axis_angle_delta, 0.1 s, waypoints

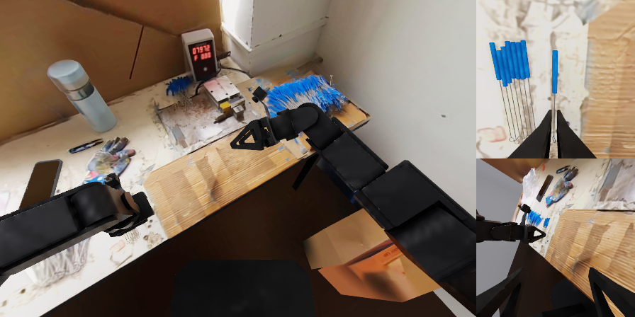R 515 20 164, -13 89 -43, 60 -28 -75, 69. L 370 290 24, 19 10 -98, 53 -85 1, 6. Base. Camera 217 25 602, 50 0 -87, 0 -100 0

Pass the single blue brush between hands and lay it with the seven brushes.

right position: 0.0 0.0 0.0; rotation: 0.33 0.81 -0.48 0.1; gripper: 7.0
left position: 0.0 0.1 -0.7; rotation: -0.32 -0.71 -0.63 0.7; gripper: 0.0
base: 0.0 0.0 0.0
